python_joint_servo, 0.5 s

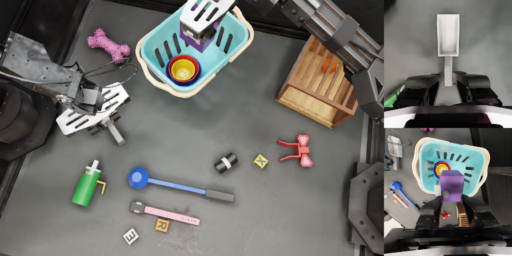R joints -24 37 -52 -3 99 -3, 232 23 218, 7 9 -99, 93 -36 3, 49. L joints 6 -9 47 2 53 -134, 30 216 59, 0 0 -100, 75 -66 0, 27. Camera -115 -29 700, 28 8 -96, 24 -97 -1
right.servo_j([-0.424, 0.653, -0.916, -0.056, 1.725, -0.052])
right.gripper.move(0.049)
left.servo_j([0.107, -0.156, 0.814, 0.036, 0.921, -2.333])
left.gripper.move(0.027)

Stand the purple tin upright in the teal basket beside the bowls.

right.servo_j([-0.516, 0.740, -0.823, -0.062, 1.578, 0.012])
right.gripper.move(0.007)
